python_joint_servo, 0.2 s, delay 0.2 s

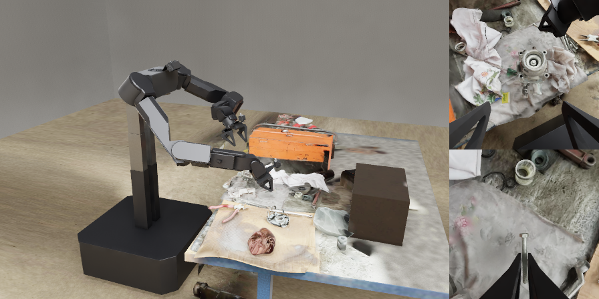R joints -46 11 38 -46 -31 17 50, 623 -111 60, 44 31 -84, 57 -82 0, 7. L joints 58 -29 -86 120 53 64 -57, 422 46 215, 58 -27 -76, -42 -91 0, 84. Camera 985 -1733 855, -32 88 -34, 94 34 0
right.servo_j([-0.799, 0.197, 0.657, -0.801, -0.546, 0.299, 0.867])
right.gripper.move(0.007)
left.servo_j([1.006, -0.511, -1.506, 2.097, 0.922, 1.121, -1.000])
left.gripper.move(0.084)

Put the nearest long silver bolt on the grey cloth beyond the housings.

right.servo_j([-0.838, 0.123, 0.691, -0.637, -0.509, 0.300, 0.775])
right.gripper.move(0.000)
left.gripper.move(0.085)
